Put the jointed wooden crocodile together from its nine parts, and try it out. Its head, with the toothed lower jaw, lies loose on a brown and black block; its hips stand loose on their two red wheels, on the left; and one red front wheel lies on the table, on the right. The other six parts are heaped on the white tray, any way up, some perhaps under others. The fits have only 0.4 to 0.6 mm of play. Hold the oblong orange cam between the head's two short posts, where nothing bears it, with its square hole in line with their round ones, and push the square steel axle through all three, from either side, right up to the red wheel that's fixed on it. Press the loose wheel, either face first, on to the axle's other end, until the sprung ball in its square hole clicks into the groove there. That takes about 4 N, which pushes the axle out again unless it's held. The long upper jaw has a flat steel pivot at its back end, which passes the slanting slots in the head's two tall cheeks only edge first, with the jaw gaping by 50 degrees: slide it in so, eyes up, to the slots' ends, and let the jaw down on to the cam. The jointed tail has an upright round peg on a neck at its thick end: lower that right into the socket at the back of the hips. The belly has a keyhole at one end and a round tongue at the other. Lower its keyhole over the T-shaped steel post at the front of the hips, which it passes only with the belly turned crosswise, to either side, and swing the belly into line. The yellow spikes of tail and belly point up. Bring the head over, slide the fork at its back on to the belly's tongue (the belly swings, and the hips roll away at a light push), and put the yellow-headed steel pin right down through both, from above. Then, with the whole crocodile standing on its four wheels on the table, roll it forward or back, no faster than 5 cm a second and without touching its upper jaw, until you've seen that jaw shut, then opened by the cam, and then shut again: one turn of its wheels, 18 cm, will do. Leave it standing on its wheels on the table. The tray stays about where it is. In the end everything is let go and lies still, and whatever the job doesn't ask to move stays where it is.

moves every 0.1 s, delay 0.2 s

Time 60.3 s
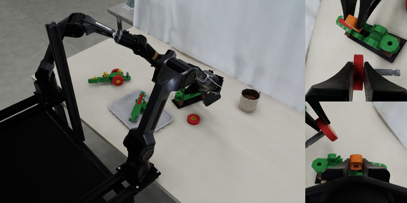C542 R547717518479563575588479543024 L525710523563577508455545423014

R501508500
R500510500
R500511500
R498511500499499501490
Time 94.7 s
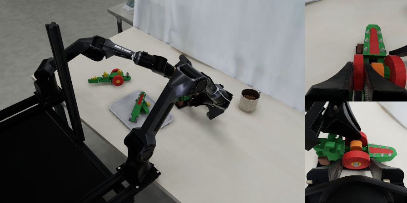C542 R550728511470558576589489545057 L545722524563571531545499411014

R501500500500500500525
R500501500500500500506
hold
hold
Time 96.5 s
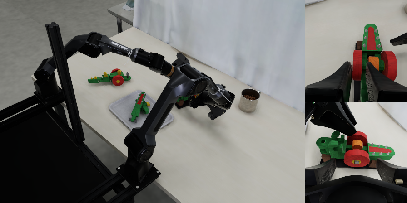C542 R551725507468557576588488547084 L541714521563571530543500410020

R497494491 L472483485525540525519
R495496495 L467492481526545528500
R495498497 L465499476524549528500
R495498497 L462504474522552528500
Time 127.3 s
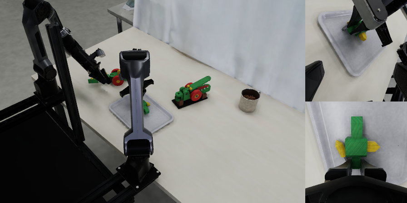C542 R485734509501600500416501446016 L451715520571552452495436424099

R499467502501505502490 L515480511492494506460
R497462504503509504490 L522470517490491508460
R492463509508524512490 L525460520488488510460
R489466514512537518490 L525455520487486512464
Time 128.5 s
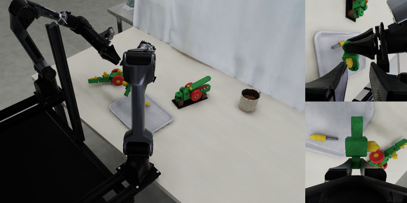C542 R482710520474588539418458540016 L465692527571555456527421445031

R509474511507522514490 L508499507
R507479508506516510490 L507499506
R505484505504509505490 L507499506
R503488503503504502490 L507499506
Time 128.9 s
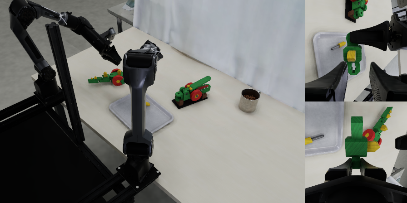C542 R484704524473581552442443559016 L465692527571555457527422444031

R502490502503502501490 L506499505
R502490502503501500490 L504499504
R503490502503500500490 L502500502
R502490502503500500490
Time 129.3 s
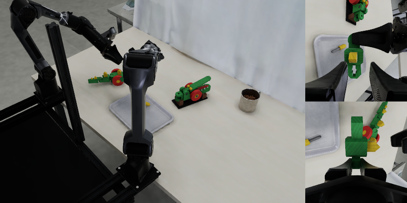C542 R484704524473581553444442560016 L467692528572555459528422445031

R502491501
R500494501
R500497501
hold
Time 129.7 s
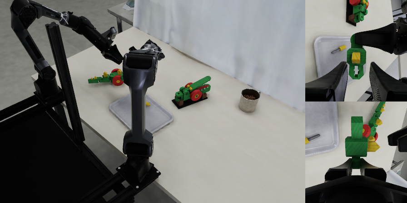C542 R485701524473580555445441559016 L467692529573555459528422445031

hold
hold
L504505497
L508510493499501499500
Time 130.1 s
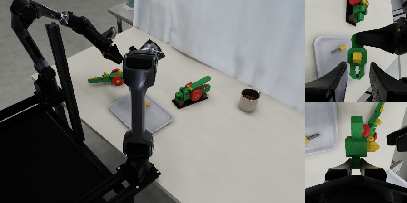C542 R485701524473579555444441559016 L467692529573555459528422445031

L511512492
L512512492
L510512492
L509511492
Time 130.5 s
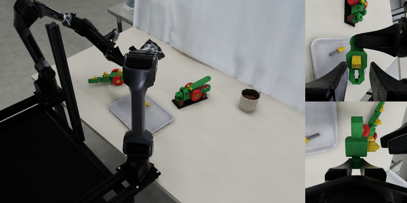C542 R485701524473579555444441559016 L471694527573554458526421445031

L508510493
L507509494
L504506496
L501503498
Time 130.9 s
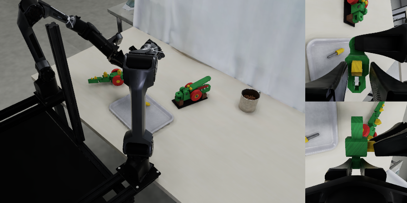C542 R485701524473579555444441559016 L474697525573554458527421445031

L499502499500500500469
L499501499500500500469
L499501499500500500483
L498501498500500501487
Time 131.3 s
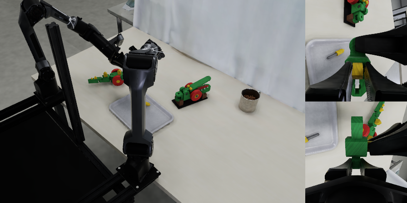C542 R485701524473579555444441558016 L475698525573554458527421445014

L498501498500500501487
L498501498500500501487
L499501498
L499501498
L498501498
L498501499
hold
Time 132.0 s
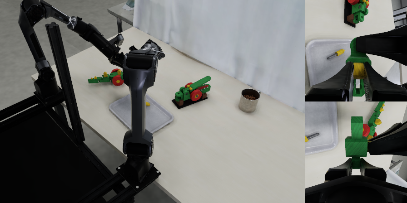C542 R485701524473579555444441558016 L475698524573554459527421445014

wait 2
R500500500500500500530
R500500500500500500530
R500500500500500500524
R500500500500500499505 L502497502
L503496502
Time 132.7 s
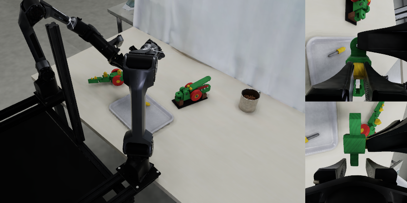C542 R485701524473579555445441559044 L474699523572556458528422444014

L502497502
L502497502
R502496491499498499500 L502497502
R503491482497496498500 L502497501
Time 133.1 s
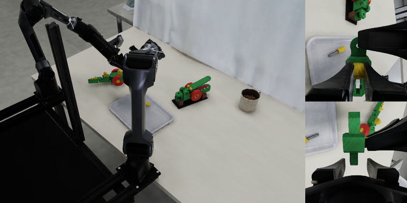C542 R485700524474579555445441559044 L474699523572556458528422445014

R504484476496496499500 L502497501
R507480472496497499500 L502498501
R507483477497499500500 L502498501
R506487482 L501498500
R503495487
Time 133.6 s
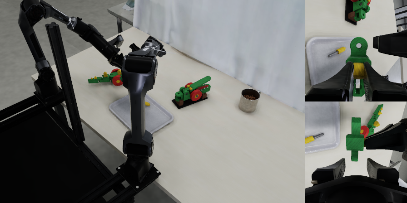C542 R487694519473580554443442558044 L474699524572555458528422444014

R501500491497499500500
R500503493497499500500
R500503494
R500503495
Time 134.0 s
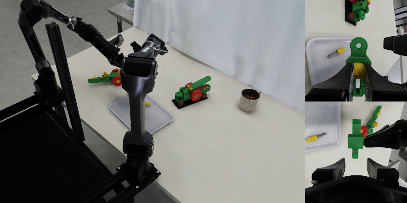C542 R488692517473580554443442558044 L474699524572555458528422445014

R500502495
R500502496
R500501497
hold
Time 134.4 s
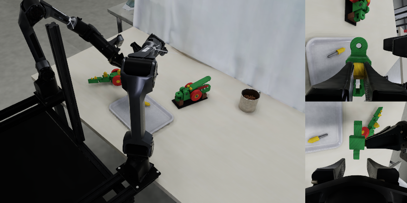C542 R488692516473581552442443559044 L474698524572555458528422445014

hold
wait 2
R508502497500501497500 L501498498498501503490
R517503494501501494500 L502497497496502506490
R535505488502502487500 L500501497494501516490
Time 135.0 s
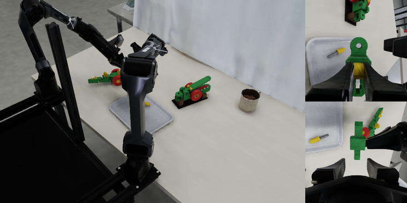C542 R488692515473581552442443559044 L475698524572555458528421445014

R549506484504502482500 L498508496493501526490
R561505478504501476500 L494519504494496536490
R567504473504500472500 L490528512496491542490
R568503468503499470500 L488532526502482544490
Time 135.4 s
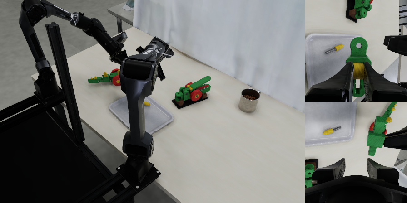C542 R501694509487584553436452560044 L476696524561565455544425451014

R568502465501498469500 L487533537508476545490
R561501464500497470500 L489531551514468541490
R554499464499496471500 L490528560520462538490
R543498469498496475500 L491524566524459531490
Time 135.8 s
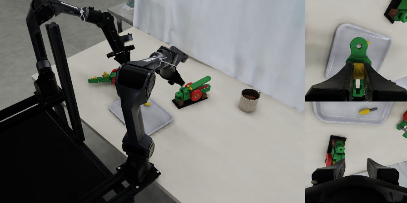C542 R523696497513584553423474559044 L474704534534589469582456463014

R535497474498496479500 L492520568527458526490
R525497482499497484500 L491518561527463519490
R518497489500498488500 L491517553525467515490
R511497496500498493500 L490521537519477512490
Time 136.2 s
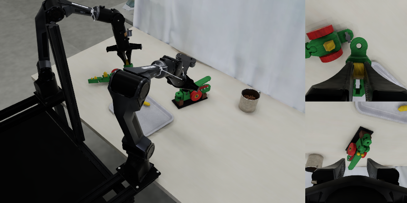C542 R534696486530581551418495557044 L472709554510599504599490499014

R506497500501499496500 L490524526514484510490
R503497503501499497500 L493524514508493507490
R502497503 L497523508505498504490
R502497504 L498517504503500502490
